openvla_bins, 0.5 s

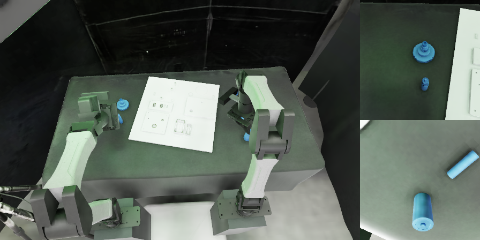R 303 33 894, 16 63 76, 72 -60 35, 55. L -289 14 884, -3 -25 97, 100 -7 2, 61. Camera 889, -2 -51 -86

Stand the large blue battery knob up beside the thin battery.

128 123 118 140 126 143 208 128 128 128 128 128 128 208
